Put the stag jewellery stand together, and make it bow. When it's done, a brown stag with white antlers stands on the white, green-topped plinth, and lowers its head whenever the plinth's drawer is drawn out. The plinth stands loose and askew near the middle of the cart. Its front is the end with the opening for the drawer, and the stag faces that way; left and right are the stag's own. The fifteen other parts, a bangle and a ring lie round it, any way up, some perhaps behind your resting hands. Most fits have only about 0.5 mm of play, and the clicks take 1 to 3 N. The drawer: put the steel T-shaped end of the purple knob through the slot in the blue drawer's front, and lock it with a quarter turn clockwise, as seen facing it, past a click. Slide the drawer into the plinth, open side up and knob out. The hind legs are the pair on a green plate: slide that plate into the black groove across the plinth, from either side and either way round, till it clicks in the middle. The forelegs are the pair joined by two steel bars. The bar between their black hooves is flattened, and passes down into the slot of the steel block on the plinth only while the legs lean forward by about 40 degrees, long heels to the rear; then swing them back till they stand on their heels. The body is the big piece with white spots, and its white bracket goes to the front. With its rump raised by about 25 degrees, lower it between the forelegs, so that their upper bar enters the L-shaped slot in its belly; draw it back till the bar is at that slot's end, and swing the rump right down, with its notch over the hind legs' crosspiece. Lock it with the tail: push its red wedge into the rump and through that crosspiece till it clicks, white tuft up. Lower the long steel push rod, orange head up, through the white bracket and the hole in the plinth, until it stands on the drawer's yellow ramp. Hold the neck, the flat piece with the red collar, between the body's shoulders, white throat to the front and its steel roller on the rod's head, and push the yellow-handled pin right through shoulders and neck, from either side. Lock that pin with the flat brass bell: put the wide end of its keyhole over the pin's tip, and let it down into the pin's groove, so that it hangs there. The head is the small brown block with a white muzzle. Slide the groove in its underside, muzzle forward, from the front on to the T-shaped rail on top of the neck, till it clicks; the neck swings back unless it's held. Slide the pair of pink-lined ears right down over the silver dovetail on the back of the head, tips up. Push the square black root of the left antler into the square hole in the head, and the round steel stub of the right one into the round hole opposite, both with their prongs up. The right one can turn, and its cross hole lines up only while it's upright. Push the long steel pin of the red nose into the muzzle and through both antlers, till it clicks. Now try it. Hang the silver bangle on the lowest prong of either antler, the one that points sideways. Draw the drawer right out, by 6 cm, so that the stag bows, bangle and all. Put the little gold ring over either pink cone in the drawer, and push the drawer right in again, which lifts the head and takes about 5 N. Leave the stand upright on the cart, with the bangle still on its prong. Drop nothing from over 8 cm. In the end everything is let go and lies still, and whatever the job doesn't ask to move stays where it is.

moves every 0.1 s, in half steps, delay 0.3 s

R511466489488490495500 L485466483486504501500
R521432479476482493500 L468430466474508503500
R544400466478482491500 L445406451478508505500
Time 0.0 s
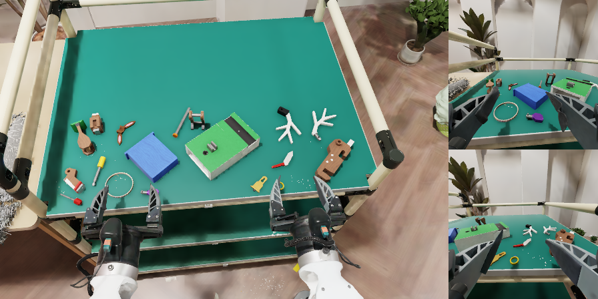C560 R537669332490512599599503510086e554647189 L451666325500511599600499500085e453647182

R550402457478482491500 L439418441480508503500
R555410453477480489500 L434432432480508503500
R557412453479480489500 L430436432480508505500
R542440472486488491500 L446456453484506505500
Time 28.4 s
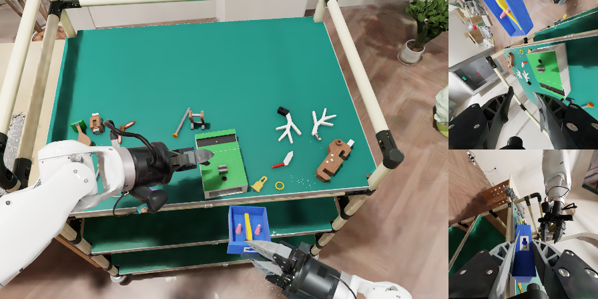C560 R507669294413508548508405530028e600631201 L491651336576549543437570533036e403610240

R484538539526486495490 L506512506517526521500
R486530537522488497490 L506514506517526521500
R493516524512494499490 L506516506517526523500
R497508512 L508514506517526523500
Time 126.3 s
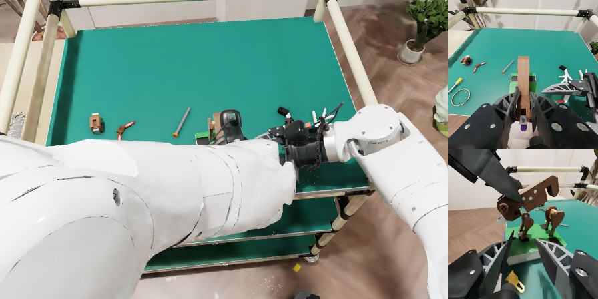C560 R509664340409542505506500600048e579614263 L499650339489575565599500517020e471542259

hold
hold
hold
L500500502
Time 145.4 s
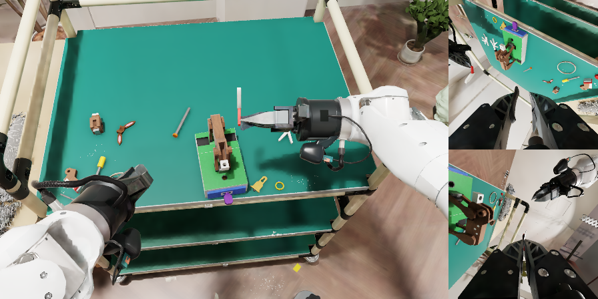C560 R506632342400504503495410457004e582600269 L462633319518558580421556477021e390560230

L512496505496482466500
L514498503498488464500
L508500502498486464500
L510498505498486464500
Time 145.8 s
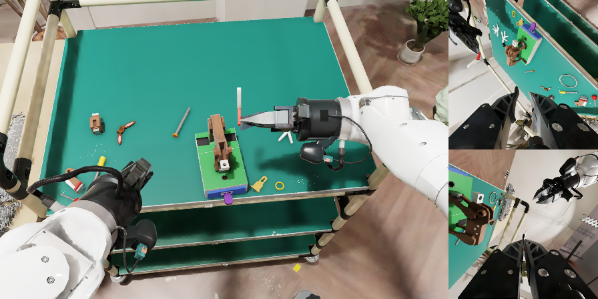C560 R506632342400504503495410457004e582600269 L465631319519558580440571463021e389564231

L510498503498488464500
L508498502496488464500e489538481
L508500502496490462500
L508500504496490462500
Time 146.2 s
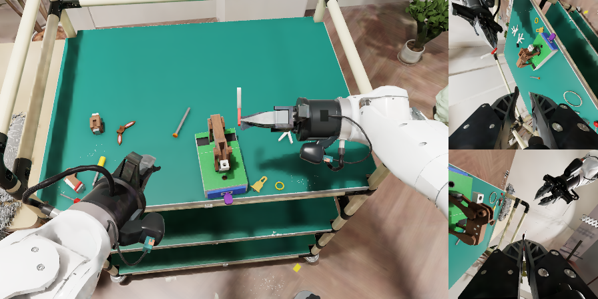C560 R506632342400504503495410457004e582600269 L468630320527552581465584458021e387570229

L508502502494490464500
L510498503492490464500
L508498504492490464500
L510496505494492464500
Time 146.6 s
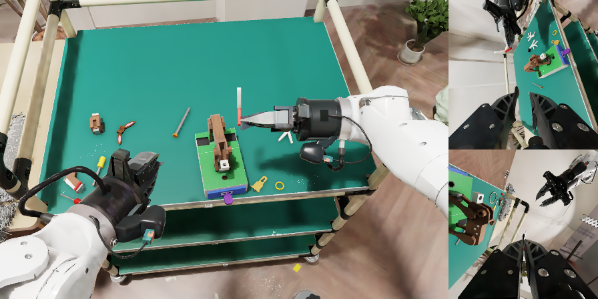C560 R506632342400504503495410457004e582600269 L471629321535545582493589454021e385576226

L510500505492492464500
L508500504490492463500
L508500504490492463500
L508498504490492465500
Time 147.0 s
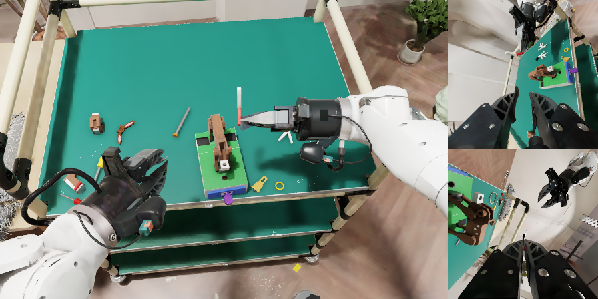C560 R506632342400504503495410457004e582600269 L473628321541539582520584450021e385579224

L510500505490494465500
L512498505490494463500
L512500505488494463500
L514498505488496465500
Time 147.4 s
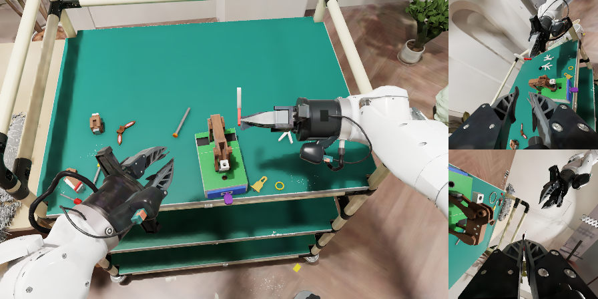C560 R506632342400504503495410457004e582600269 L475627322547533582544572446021e385582224

L512498505486496465500e502520500
L512498505486496465500e502522500
L512500503486496465500
L514500503486496465500
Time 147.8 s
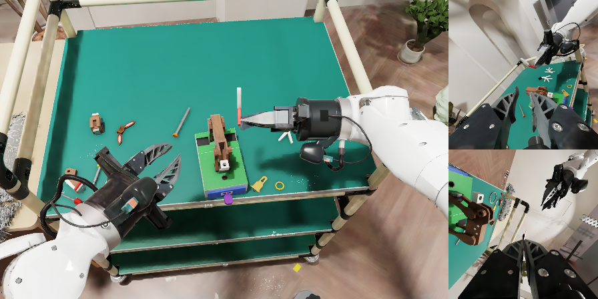C560 R506632342400504503495410457004e582600269 L478626323552527581563552443021e385584225

L514498505484496465500
L514500505484496465500
L514498505484498465500
L514500505482498465500
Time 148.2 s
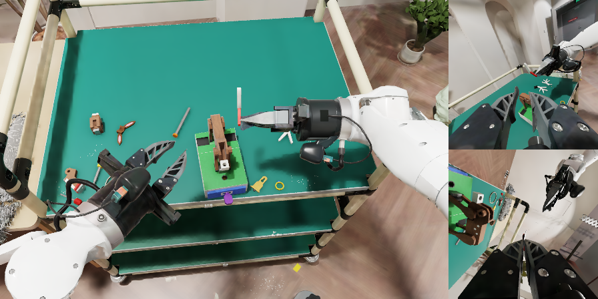C560 R506632342400504503495410457004e582600269 L480625324555521581576527441021e386587225

L512498507484498467500
L514498505484498467500
L535492514495500474500
L559486523509504482500
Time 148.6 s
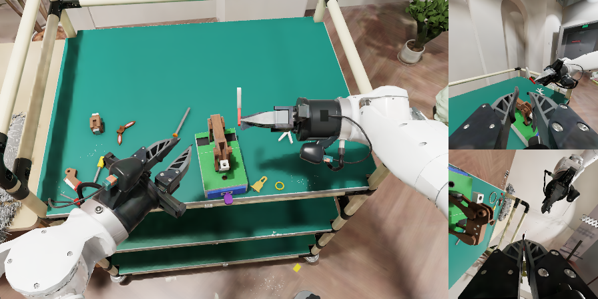C560 R506632342400504503495410457004e582600269 L483624325558516580581499441021e387589227

L561488521511504487500
L557492527504492494500e538540546
L556492531500482502500e547540553
L559488525498484500500
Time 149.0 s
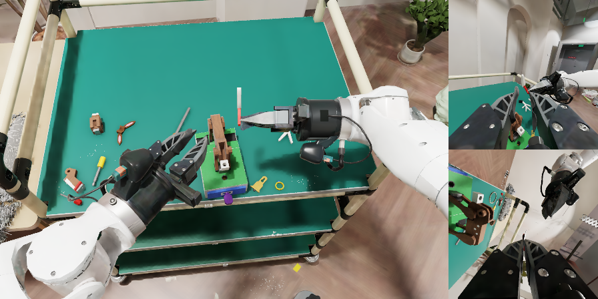C560 R506632342400504503495410457004e582600269 L491622328561507579579485440021e391593233

L549492523494478504500
L537498522489472509500
L529492512494484506500
L521492511492484506500
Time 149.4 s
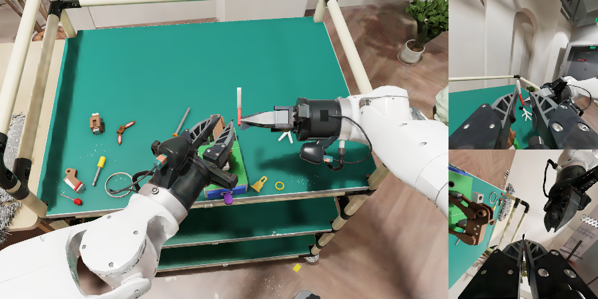C560 R506632342400504503495410457004e582600269 L500621335550508586586485452021e399599243

L511500517487476509500
L521492511492484506500
L515496511492484506500
L507500512490478507500
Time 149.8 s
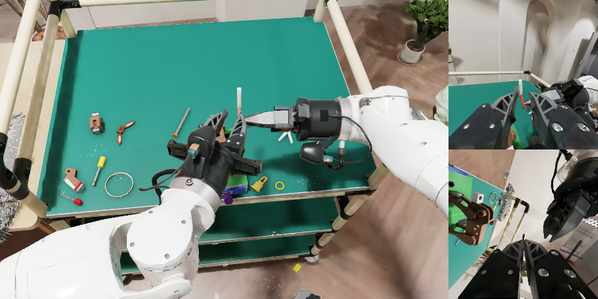C560 R506632342400504503495410457004e582600269 L504621338534518593594488468021e409601251

L511496511490482507500
L509498511488480507500e555512525
L505498514487474509500e567512526
L510502509490482505500
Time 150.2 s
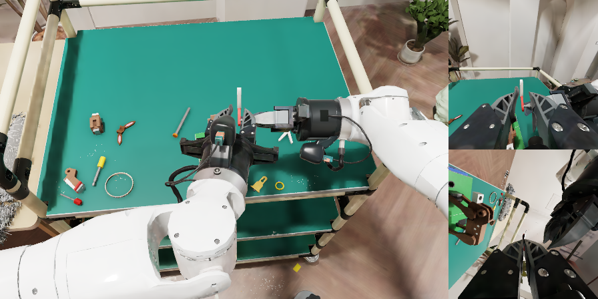C560 R506632342400504503495410457004e582600269 L505621340519527595598491483021e418602258

L508500504496494502500
L502498502
hold
hold
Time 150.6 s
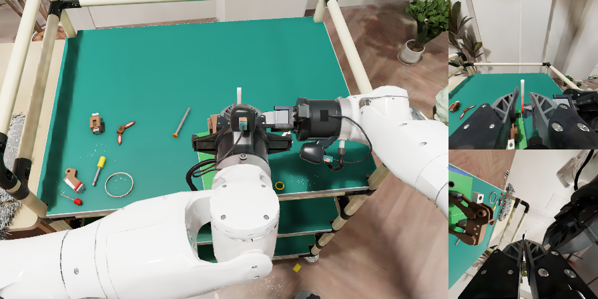C560 R506632342400504503495410457004e582600269 L506622342504534594600496497021e428603262

L501504516
L501508526
L499506524
L501504520500498500500
L501504518
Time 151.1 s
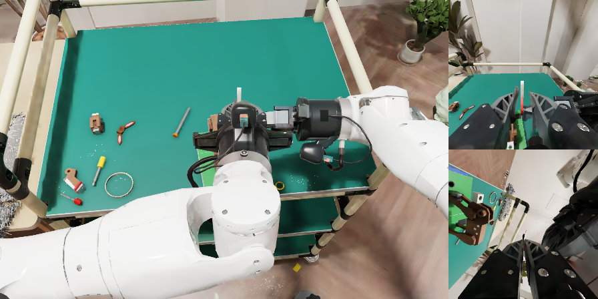C560 R506632342400504503495410457004e582600269 L506622344504535594600496497021e429603263

L501504516
L501502512
L501502512
L501502514
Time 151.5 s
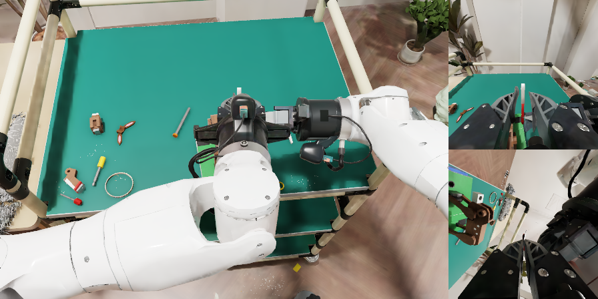C560 R506632342400504503495410457004e582600269 L506624348503535594600496498021e430603263

L501504514
L502502508
L502500502500500500479
L502498500500500500479
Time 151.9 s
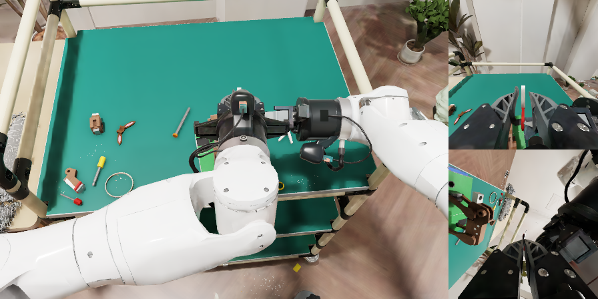C560 R506632342400504503495410457004e582600269 L506624351503535594600496498021e431603263

L502498500500500500492
L502498500500500500494
L502498500502500500494
L500498500502500500494
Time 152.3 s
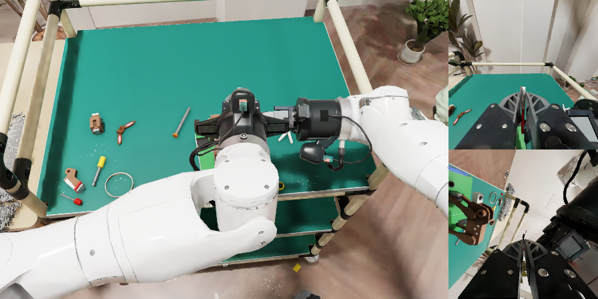C560 R506632342400504503495410457004e582600269 L506625351503535594600496499006e431603263

L500500500
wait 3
R500500500500500500514
R500500500500500500513
R500500500500500500509
hold
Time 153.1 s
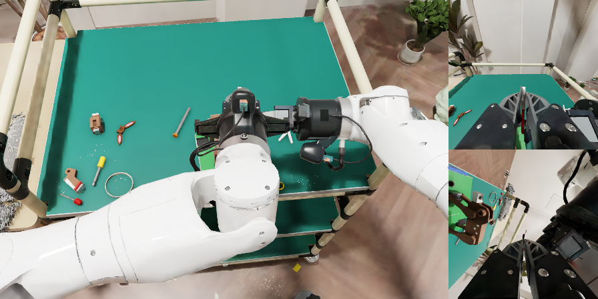C560 R506632342400504503495410457006e582600269 L506624351503534594600496499006e431603264

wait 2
R514498499492504500500 L500500500
R528496500486508497500
R526496499482512499500 L498472508494498500494
R512496499480514499500 L493444516488496499494
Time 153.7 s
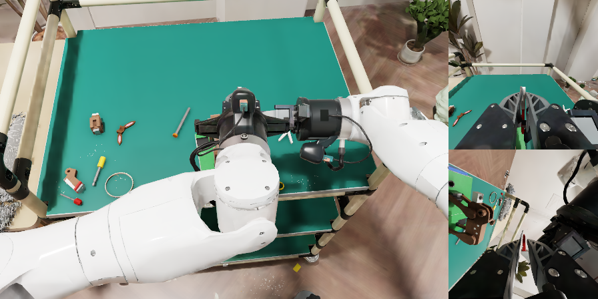C560 R506632342400504504495409458016e583600268 L506624351503534594600496499006e431603264

R504498496480512499500 L493416524490494499494
R504496498480512501500 L484448543490492499494
R504498498478514501500 L477480563488492499494
R506500496480514501500e531484482 L470498566484492501494
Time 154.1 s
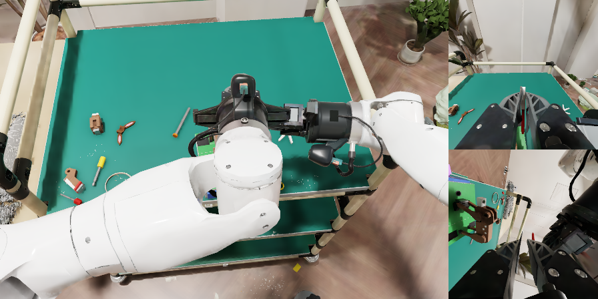C560 R510632343401507512490405471016e591599264 L505619353501540591600496500006e433600265

R504500496482512501493e525482485 L473512561488492499494
R502506498480512499493 L475530555490492499494
R504506500480514501500 L475546553488494501494
R502502498490508499500 L486526531494496502494
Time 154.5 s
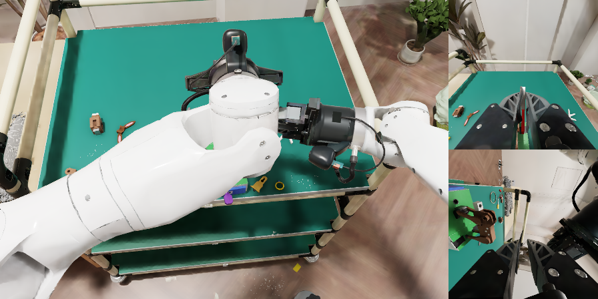C560 R512632343403509522489401488015e597597260 L501616364497549587600497505006e437595268

R502504498490508501500 L485530527494496502494e522510501
R502506502482512503500 L486546533492496502494e530514502
R504512500480514503500 L478564539490494499494
R502508500488508501500 L487538523494496500494
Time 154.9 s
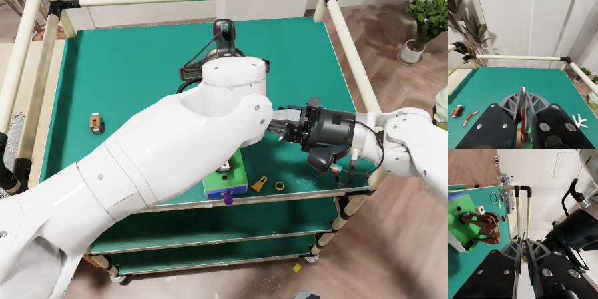C560 R512633343405511528488401500009e601596257 L497622372494554584600498509006e441594269

R502508500488508501500 L487542519492496502494
R502508502484512503500 L491556522492496502494
R502512500480514503500 L483566525490494501494
R502510498488508501500 L489544515494496502494
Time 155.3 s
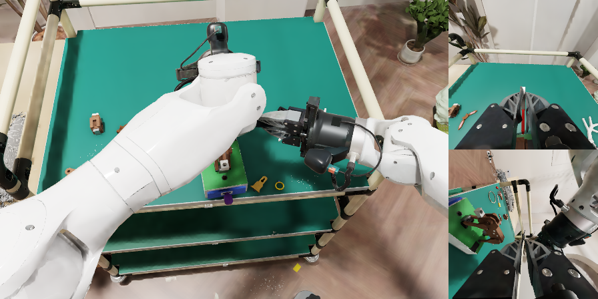C560 R513634344407513535491401512009e603595255 L495632378492559580599498511006e447596269

R502510500488508503500 L490544505494496502494
R504512504482512505500 L494562502490496499494
R502516502480512505500 L492578500488494501494
R500510500490508503500 L494546500494496502494
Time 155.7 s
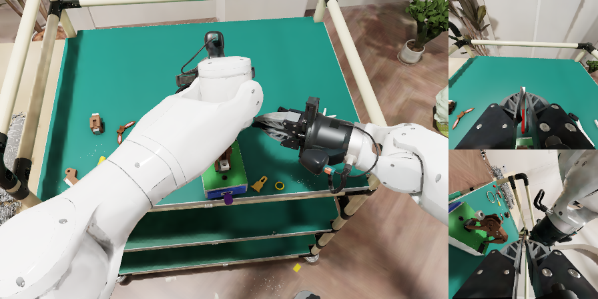C560 R513635345410515541494403524009e604595254 L493642382490563577599499514006e454596269

R500516502484510505500 L498532492496498502494
R502522506473516511500 L499532488494498502494
R500528506469518512500 L501526490
R500530504469518512500 L500508498
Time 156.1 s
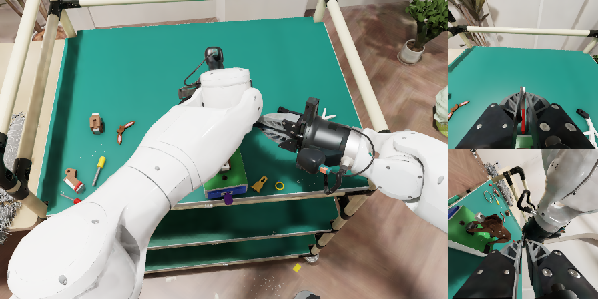C560 R513638346413517546500406535009e605595253 L492653382488567573599500517006e461598268

R498530504469516512492 L500502500
R494530506469516514492
R494530508469514516500
R494530508471512516500
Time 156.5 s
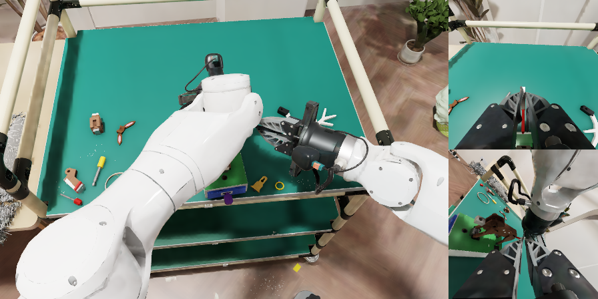C560 R513643348418520553514417554005e605596252 L492657381487569571599501517006e462599268

R497532512471514516500
R495534512469514518500
R493534512469512518500
R493534512469510518500
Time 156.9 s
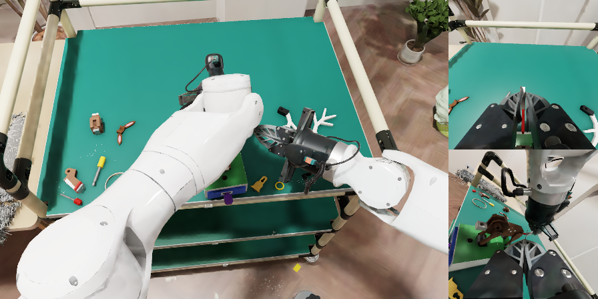C560 R512649349421522557530433568000e603599253 L492657381487569571599501517006e462599268

R493532512469508518500
R495532514469508520500
R495530514471508520500
R493530514471506518500
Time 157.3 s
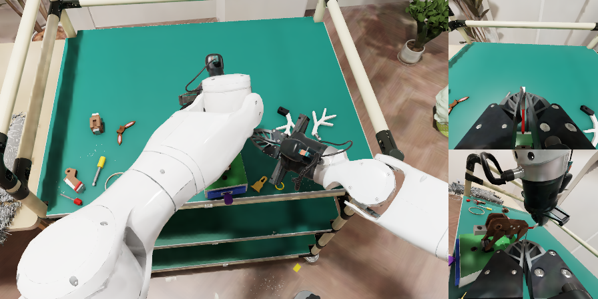C560 R510655351422525557544456579000e600603255 L492657381487569571599501517006e462599268

R491528512469504518500
R493526514469504520500
R493524514469504520500e470528506
R493524514467504518500
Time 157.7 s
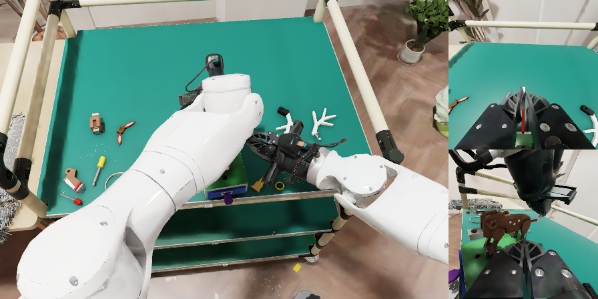C560 R508661353420525555551482584000e595607257 L492657381487569571599501517006e462599268

R493520514467502518500
R493516512471500516500
R497510510483502511500
R498508508483500509500
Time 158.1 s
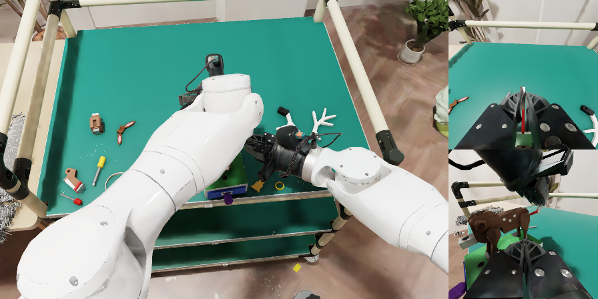C560 R505666355417526549553510584000e589612259 L492657381487569571599501517006e462599268

R494510506477498513500
R495506510479500511500
R497506512477500511500
R493504510471498512500
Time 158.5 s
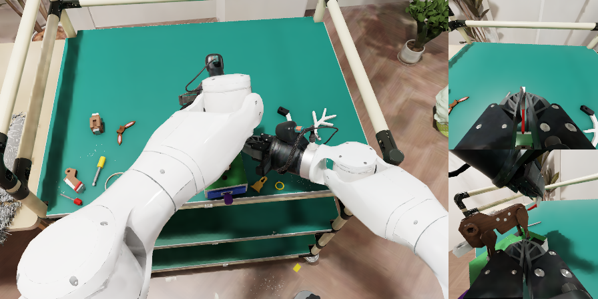C560 R504668356414526544550529582000e583614261 L492657381487569571599501517006e462599268

R495502510479498509500
R503498510494502504500
R506498508
R504498502
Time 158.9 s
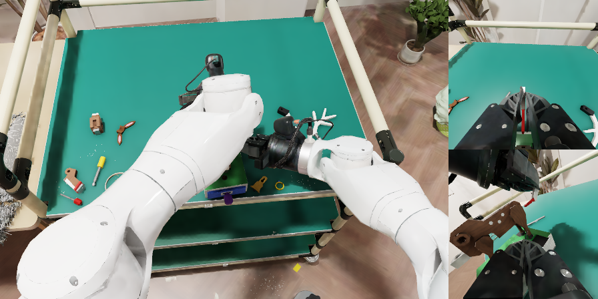C560 R501670356411526537545547576000e576615264 L492657381487569571599501517006e462599268

hold
hold
hold
hold
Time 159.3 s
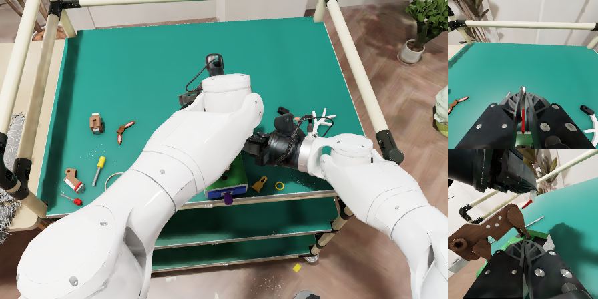C560 R502670357411526538546548575000e574615265 L492657381487569571599501517006e462599268

hold
R494502502 L500500496
R490502505 L500500494
R486504505 L500502492
R490502507 L501504490
R490502507 L501504490
R494500506 L500504494
L498502498
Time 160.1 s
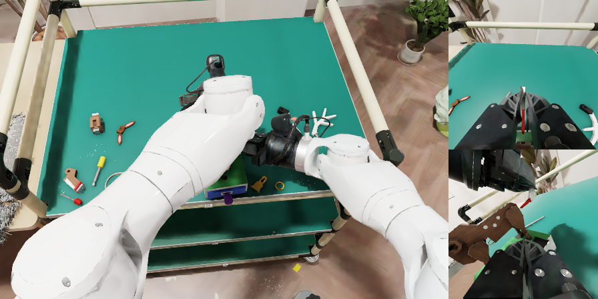C560 R500670358411526538546549574000e572615265 L492657380487569571599501517006e460599268

hold
hold
hold
hold
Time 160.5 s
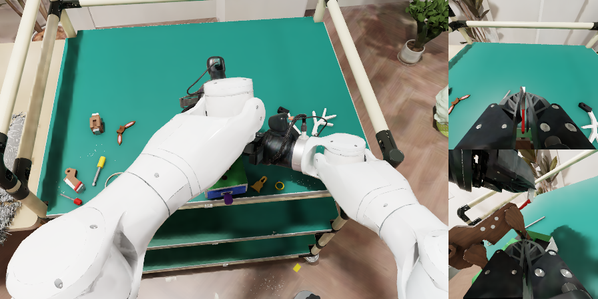C560 R499671359411526538546549574000e569616266 L492657379487569571599501517006e459600268

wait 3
L500502498
L500502496500498500494
L500500492
L503500490
L503500488
L503500486
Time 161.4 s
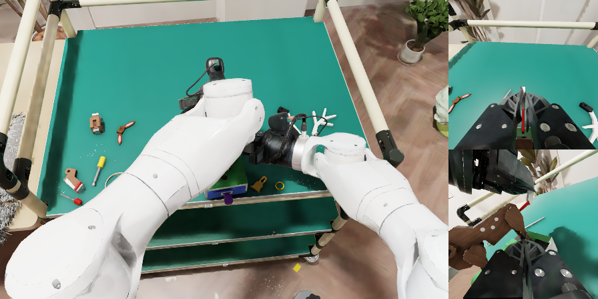C560 R499670359411526538546549574000e569615266 L492657378486569571598501518006e458600268

L502500492
hold
hold
hold
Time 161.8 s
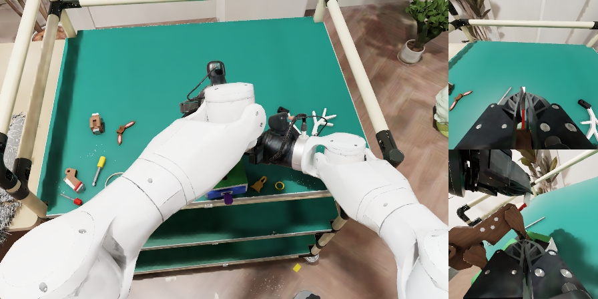C560 R499670359411526538546549574000e569615266 L492657376486569571598501518006e456602267

L502500494
L503500486
L505502480
L505502482
L505502488
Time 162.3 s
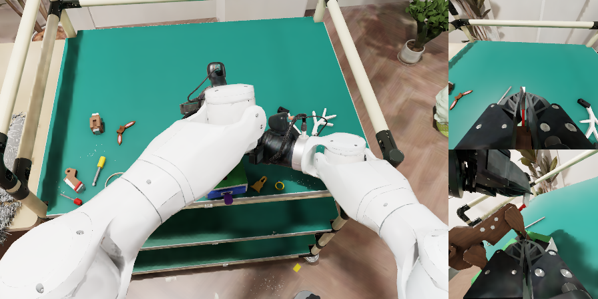C560 R499670359411526538546549574000e569615266 L493657375486569571598501518006e455602267

L503500488
L503500486
L503502488
L503500490
